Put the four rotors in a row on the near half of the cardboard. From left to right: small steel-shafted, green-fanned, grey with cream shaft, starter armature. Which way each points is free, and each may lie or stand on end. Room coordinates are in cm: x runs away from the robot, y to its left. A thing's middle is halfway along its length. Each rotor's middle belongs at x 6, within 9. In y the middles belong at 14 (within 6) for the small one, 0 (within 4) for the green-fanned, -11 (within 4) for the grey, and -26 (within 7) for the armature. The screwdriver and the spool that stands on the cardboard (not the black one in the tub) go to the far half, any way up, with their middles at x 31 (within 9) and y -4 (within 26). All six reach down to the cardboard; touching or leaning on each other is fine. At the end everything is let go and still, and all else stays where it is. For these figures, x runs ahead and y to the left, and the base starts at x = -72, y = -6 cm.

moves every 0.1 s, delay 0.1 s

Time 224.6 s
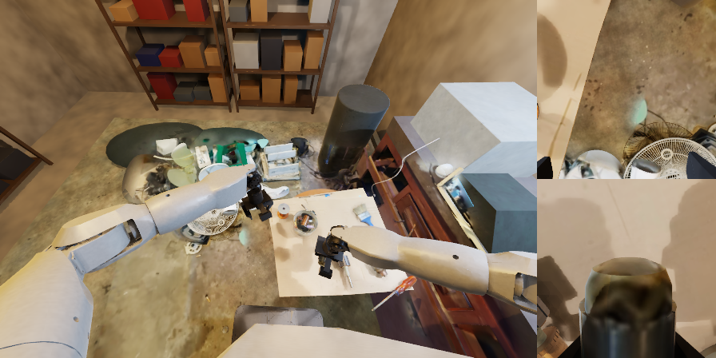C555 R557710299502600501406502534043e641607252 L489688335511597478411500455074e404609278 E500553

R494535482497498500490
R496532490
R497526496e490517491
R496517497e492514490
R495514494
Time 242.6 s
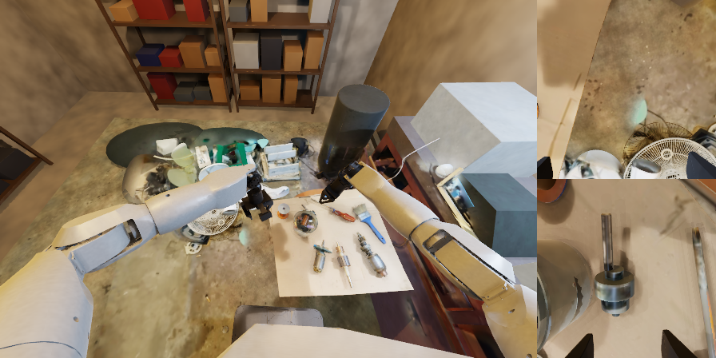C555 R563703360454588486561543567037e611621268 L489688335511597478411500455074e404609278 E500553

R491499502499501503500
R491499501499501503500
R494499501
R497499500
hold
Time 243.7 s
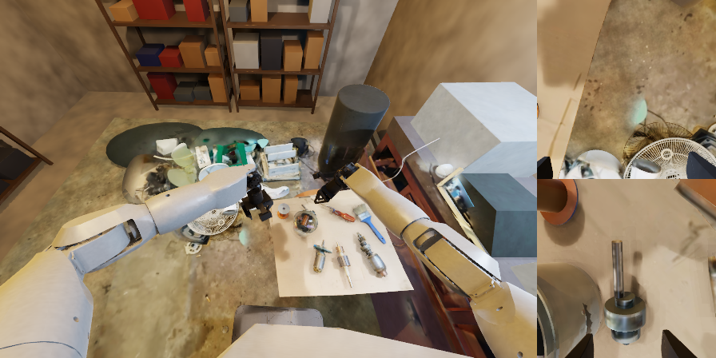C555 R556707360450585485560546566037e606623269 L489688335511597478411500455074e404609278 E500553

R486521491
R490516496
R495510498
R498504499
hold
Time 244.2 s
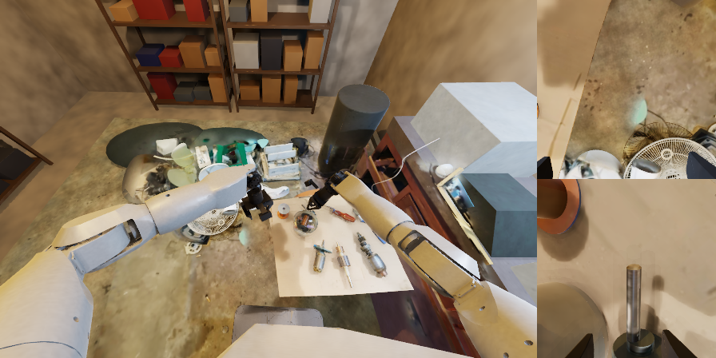C555 R549715357450585484558547567037e599626269 L489688335511597478411500455074e404609278 E500553

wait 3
R498505499
R495509498
R491515497
R485517495
R485514495499500501483
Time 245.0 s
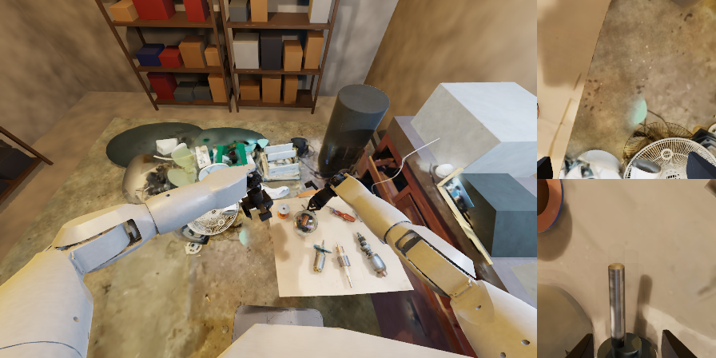C555 R550720357451586485559546567037e597627269 L489688335511597478411500455074e404609278 E500553

R490510496499500501483
R496505498500500500471
R498502499500500500481
R499500499499500500492
R499500499499500500491
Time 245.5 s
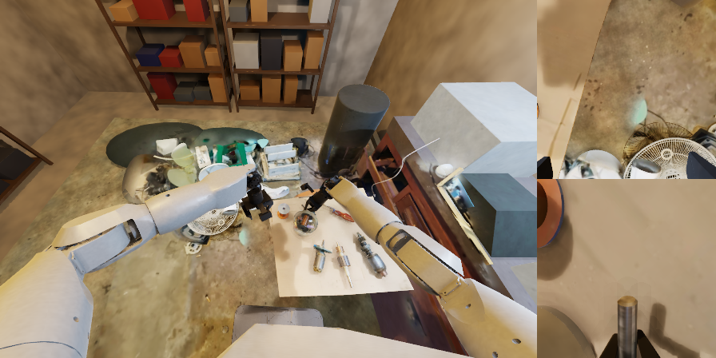C555 R546723356450585484558546567009e593628270 L489688335511597478411500455074e404609278 E500553

R500501499500500500491
R502497499
R502491500
R505479502
R508469504
R512454508
R514446510
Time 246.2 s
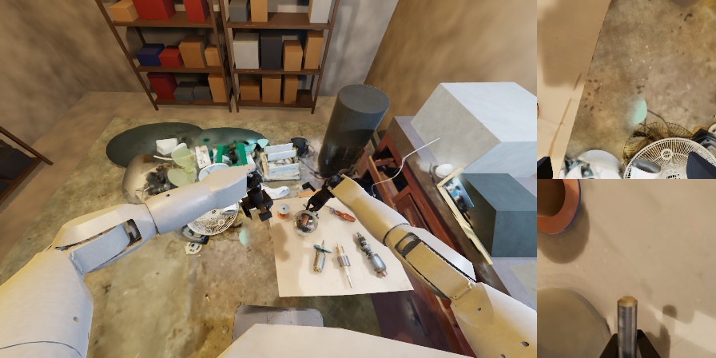C555 R548717355452586483559546567009e599627268 L489688335511597478411500455074e404609278 E500553

R516440511
R517438512
R513449511
R509461509
R504479505
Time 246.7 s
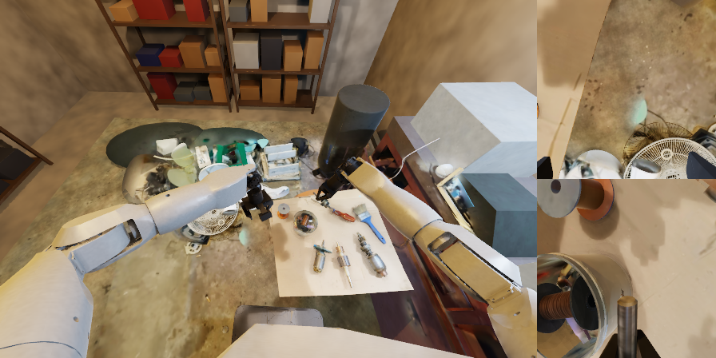C555 R556693358451586484559546566009e613620267 L489688335511597478411500455074e404609278 E500553

R500489502
R499493504
R497493502e497502500
R496493502e496502500
R496494502
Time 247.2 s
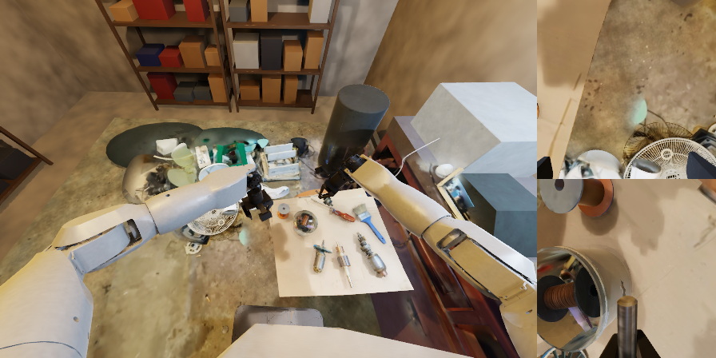C555 R558690358452586484559546566009e617617268 L489688335511597478411500455074e404609278 E500553

R497496501
R499497502
R499498501
hold
hold
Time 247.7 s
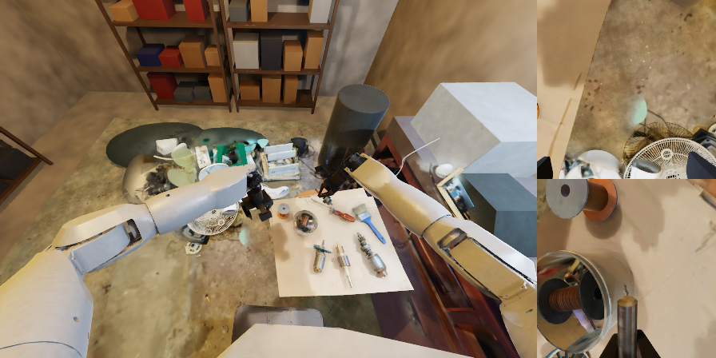C555 R557689359451586484559546567009e618616268 L489688335511597478411500455074e404609278 E500553

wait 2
R497500494
R494500489500502500491
R491496479500503500491
R493493478501505499491
R495490482501505500491
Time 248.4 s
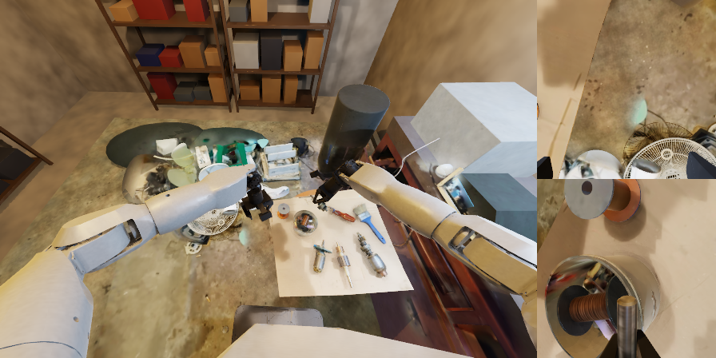C555 R550691351450585485560547564009e624611268 L489688335511597478411500455074e404609278 E500553

R490492477501504501491e522485494
R487497471501505500491
R484499466500504500491
R483500465499505501491e513501484
R484503463499505500491
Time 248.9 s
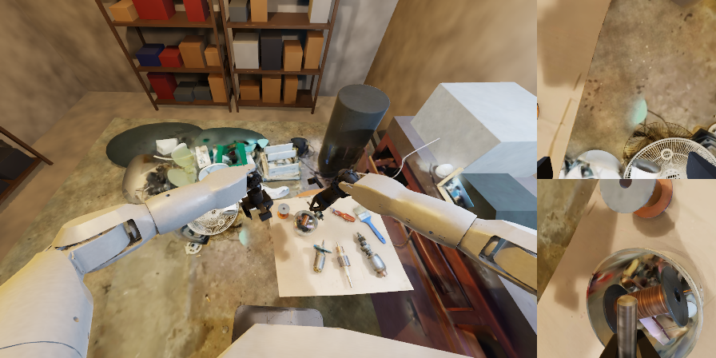C555 R543688340449586491567546559009e634605264 L489688335511597478411500455074e404609278 E500553

R485502464499504500491
R484501465499505501491
R483503462499505501491e510500488
R482502462499505501491e510495492
R484499467500504500491
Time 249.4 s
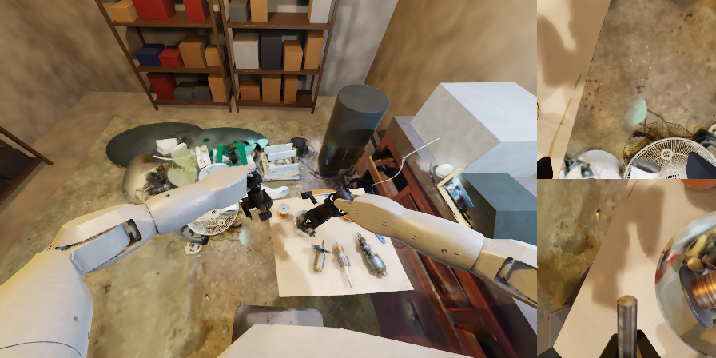C555 R534690321449586494572547552009e637608256 L489688335511597478411500455074e404609278 E500553

R483495475502505501491
R482499469500505502491
R483509463499505501491e503502493
R484517463499505500491e501503495
R486515470500505500491
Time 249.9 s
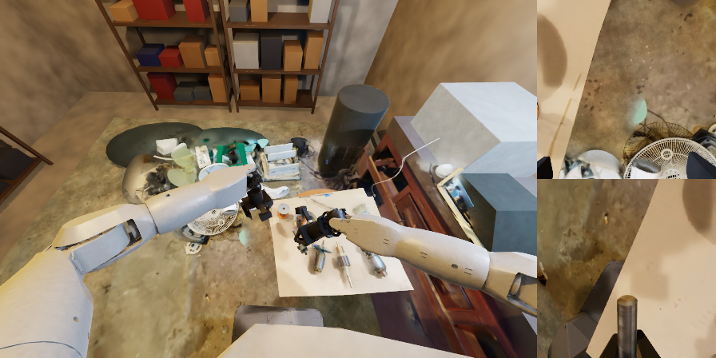C555 R525691306448586499576546545009e639610251 L489688335511597478411500455074e404609278 E500553

R487518485501505501491
R490529486500503501491
R491534486500503501491
R495537489
R498538493
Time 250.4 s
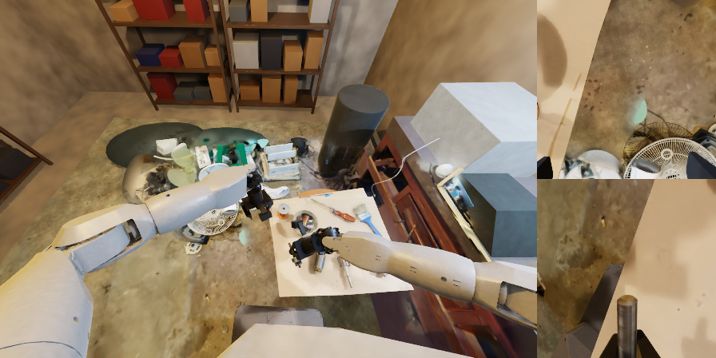C555 R521703299448585504579546541009e636614248 L489688335511597478411500455074e404609278 E500553

R498529498
R498525502
R497527500
R497528498
R498525497
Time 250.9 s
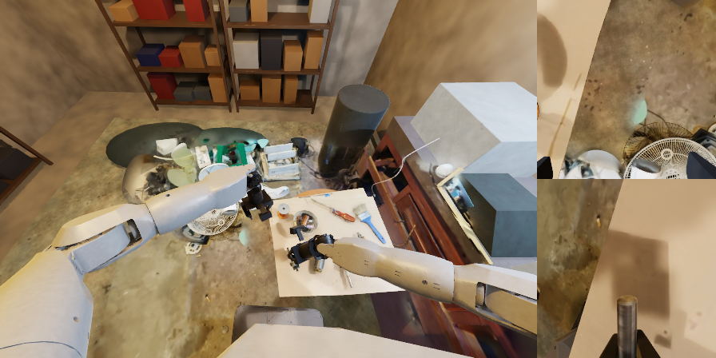C555 R521717299448585504579546540009e632619248 L489688335511597478411500455074e404609278 E500553

R498517496
R498512498
R498506499500500500518
R499504499500500500518
R500504499500500500515
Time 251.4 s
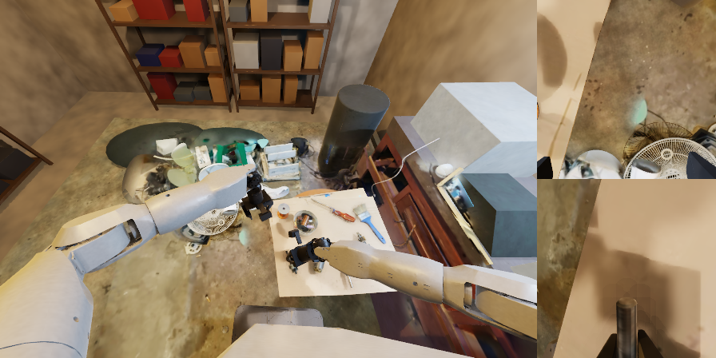C555 R520723298447585503579547540018e629622248 L489688335511597478411500455074e404609278 E500553

R502504499
R502504499
R502503499
R501502499
R501495499
R502489500
R504476499e512494493
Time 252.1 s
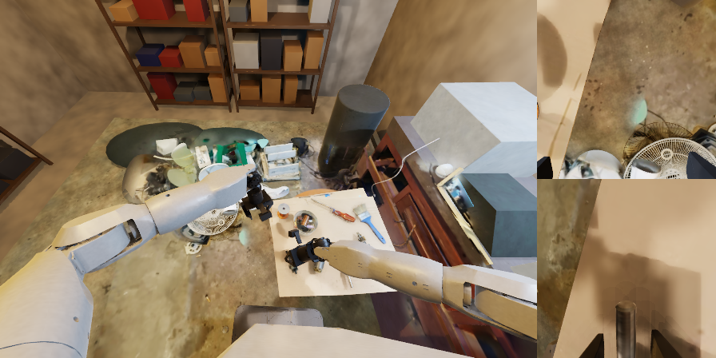C555 R519723298447585504578547540026e629621248 L489688335511597478411500455074e404609278 E500553

R508467500e517491491
R511457500
R512454496
R512452497
R512451503
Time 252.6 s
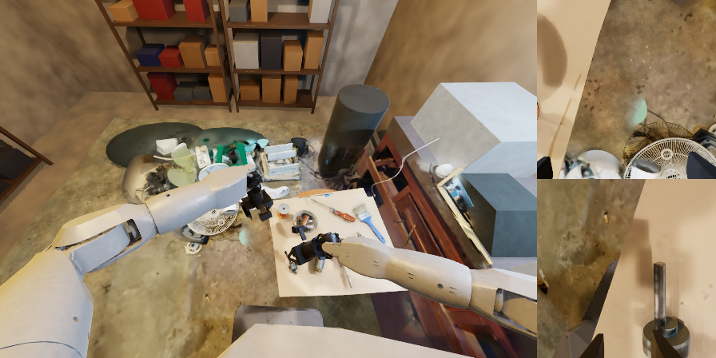C555 R522704297447585503578548540026e637616245 L489688335511597478411500455074e404609278 E500553

R509464503
R507477500
R505491499
R502497498
hold
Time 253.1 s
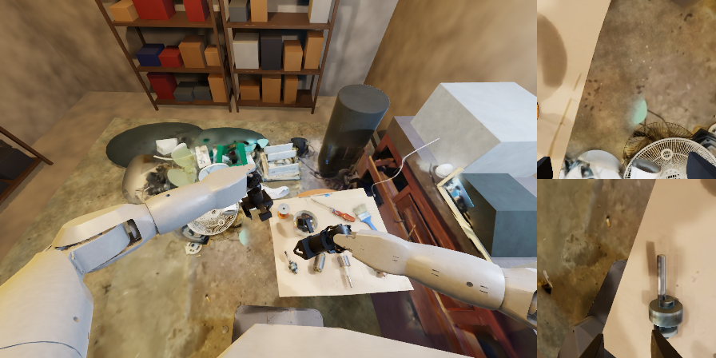C555 R526691299447585504579547540026e643610244 L489688335511597478411500455074e404609278 E500553

R500500498
R500500498
hold
hold
hold
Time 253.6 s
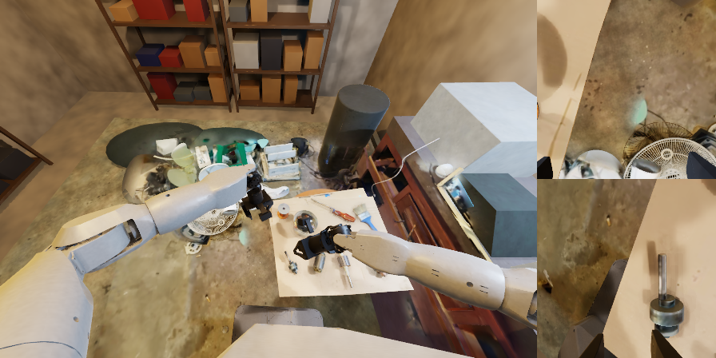C555 R526691298447585504579547540026e643610244 L489688335511597478411500455074e404609278 E500553

hold
hold
hold
hold
hold
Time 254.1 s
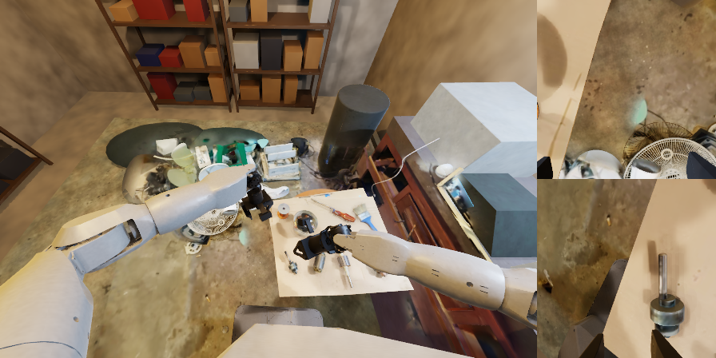C555 R526691298447585504579547540026e643610244 L489688335511597478411500455074e404609278 E500553

hold
hold
hold
